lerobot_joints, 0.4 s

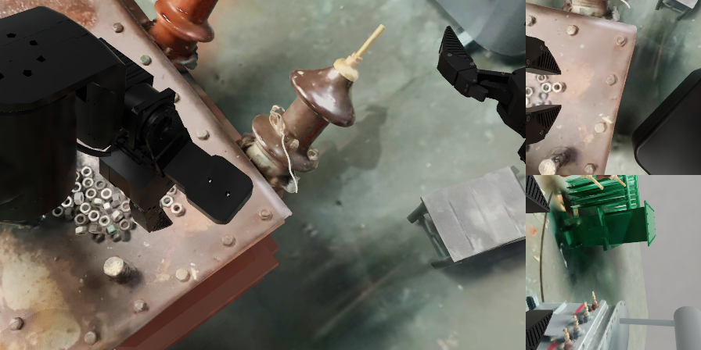R joints 2 -9 -3 -120 -7 37 7, 594 -245 140, 96 12 -26, 13 -99 2, 108. L joints 73 134 57 -110 8 16 -65, 412 171 66, 1 0 -100, -70 71 -1, 37. Camera 215 80 670, 35 -4 -94, -11 -99 0
{"right_j1.pos": 1.8, "right_j2.pos": -8.7, "right_j3.pos": -3.3, "right_j4.pos": -119.6, "right_j5.pos": -7.4, "right_j6.pos": 36.7, "right_j7.pos": 7.0, "right_grip.pos": 100, "left_j1.pos": 73.5, "left_j2.pos": 133.8, "left_j3.pos": 57.4, "left_j4.pos": -109.8, "left_j5.pos": 7.8, "left_j6.pos": 15.7, "left_j7.pos": -65.5, "left_grip.pos": 35}

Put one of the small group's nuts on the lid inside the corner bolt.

{"right_j1.pos": 1.8, "right_j2.pos": -8.7, "right_j3.pos": -3.3, "right_j4.pos": -119.6, "right_j5.pos": -7.4, "right_j6.pos": 36.7, "right_j7.pos": 7.0, "right_grip.pos": 100, "left_j1.pos": 77.1, "left_j2.pos": 135.9, "left_j3.pos": 56.6, "left_j4.pos": -105.2, "left_j5.pos": 6.9, "left_j6.pos": 13.9, "left_j7.pos": -63.0, "left_grip.pos": 33}
